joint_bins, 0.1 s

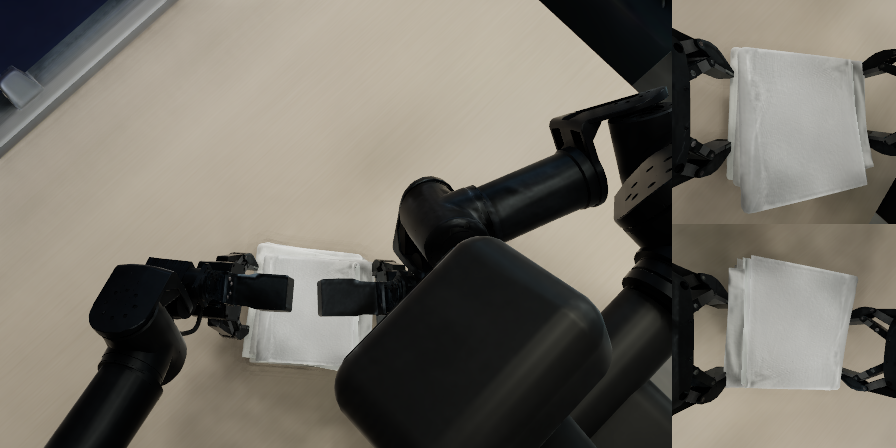R joints -8 -35 61 -122 -78 68 -59, 158 -44 61, 18 19 -97, 72 -69 -1, 84. L joints -53 38 -99 -93 -12 6 -59, 305 88 43, -24 -19 -95, -63 77 0, 84. Camera 158 44 1168, 12 -12 -99, -70 -71 0

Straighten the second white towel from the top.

127 130 128 130 127 129 127 200 128 128 128 128 128 128 128 200
